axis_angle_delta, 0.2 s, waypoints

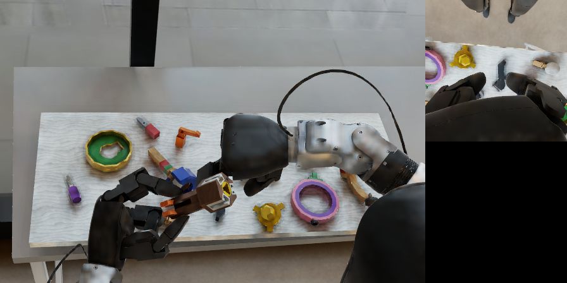R 285 44 131, -3 -1 -100, -12 99 0, 27, tips -20 82 124, -19 117 116, -53 60 56. L 216 131 200, 12 -94 31, 91 23 35, 23, tips 2 68 127, 2 98 131, 42 40 58. Camera -135 202 780, 61 -16 -78, -8 -99 14

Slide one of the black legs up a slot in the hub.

right position: 1.2 0.8 -1.8; rotation: -0.52 -0.54 0.66 3.0; gripper: 2.3; thumb: 0.0 -0.1 0.0; index: 0.0 0.0 0.0
left position: 0.2 -0.1 0.3; rotation: 0.11 -0.99 0.03 0.6; gripper: 0.0; index: 0.0 0.0 0.0
